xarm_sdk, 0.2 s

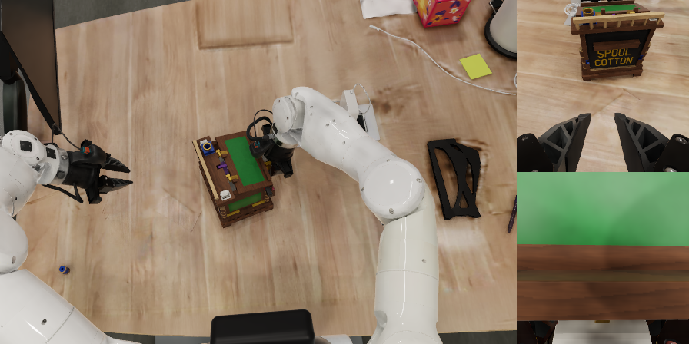R 517 -48 63, -9 28 -95, 95 31 0, 33. L 458 289 190, 13 -64 -76, -98 -20 0, 26. Camera 16 -1 1169, 40 -2 -91, -7 -100 -1
right.set_servo_cartesian([516.5, -48.2, 62.8, -179.9, -17.3, 107.8])
right.set_gripper_position(350)
left.set_servo_cartesian([457.5, 288.6, 190.3, 179.8, -40.6, -78.2])
left.set_gripper_position(273)

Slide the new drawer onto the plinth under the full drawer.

right.set_servo_cartesian([516.4, -47.9, 65.6, -180.2, -21.1, 108.0])
right.set_gripper_position(361)
left.set_servo_cartesian([457.6, 288.5, 190.4, 179.8, -40.7, -78.2])
left.set_gripper_position(280)
